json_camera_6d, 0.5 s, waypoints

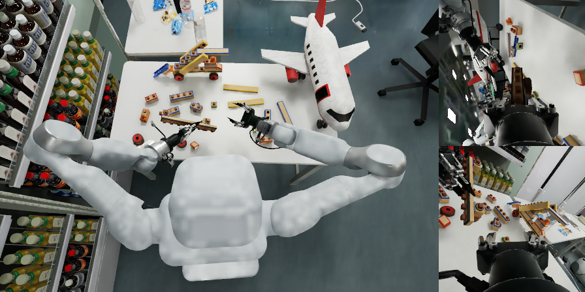R 55 -164 1167, -70 -41 59, 39 -91 -17, 68. L -101 -99 1156, 66 -52 54, -36 40 84, 31. Camera 1216, -1 -32 -95
{"right": {"position": [0.055, -0.164, 1.167], "rotation": [-0.602, -0.108, -0.791, 0.387, -0.906, -0.170], "gripper": 0.068}, "left": {"position": [-0.101, -0.099, 1.156], "rotation": [0.654, 0.753, -0.075, -0.365, 0.400, 0.841], "gripper": 0.031}}

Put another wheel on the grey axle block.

{"right": {"position": [0.062, -0.125, 1.125], "rotation": [-0.649, -0.214, -0.730, 0.340, -0.940, -0.026], "gripper": 0.068}, "left": {"position": [-0.086, -0.100, 1.160], "rotation": [0.504, 0.863, -0.035, -0.377, 0.256, 0.890], "gripper": 0.000}}
